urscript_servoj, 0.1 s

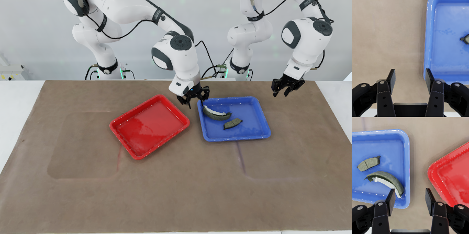R joints 6 20 42 -103 -3 127 46, 444 85 156, -2 25 -97, 6 -97 -25, 52. L joints 11 -28 -4 -147 -3 120 9, 383 494 158, 0 -1 -100, 6 -100 1, 52. Camera 1044 -39 897, -58 4 -81, 3 100 2
servoj([0.0998, 0.3429, 0.7416, -1.8021, -0.0586, 2.2185, 0.7943]) # right
rq_move(103) # right
servoj([0.1958, -0.4927, -0.0616, -2.5694, -0.0450, 2.0961, 0.1605]) # left
rq_move(104) # left

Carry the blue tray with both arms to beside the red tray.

rq_move(102) # right
servoj([0.1962, -0.4937, -0.0616, -2.5742, -0.0459, 2.1000, 0.1585]) # left
